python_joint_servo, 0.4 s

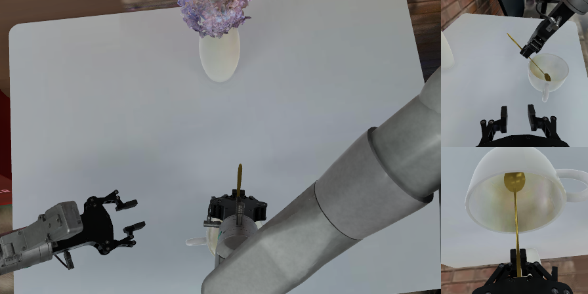R joints 107 1 -129 -124 -9 49 61, 305 -22 103, 51 -9 -86, 17 99 0, 5. L joints -71 84 115 -113 -51 -18 -31, 289 154 130, 24 -87 -44, -96 -27 0, 30. Camera 165 22 1010, 24 -3 -97, -11 -99 0
right.servo_j([1.861, 0.022, -2.248, -2.160, -0.153, 0.855, 1.059])
right.gripper.move(0.005)
left.servo_j([-1.232, 1.471, 2.001, -1.969, -0.886, -0.309, -0.543])
left.gripper.move(0.030)

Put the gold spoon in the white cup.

right.servo_j([1.858, 0.019, -2.249, -2.161, -0.153, 0.857, 1.061])
right.gripper.move(0.000)
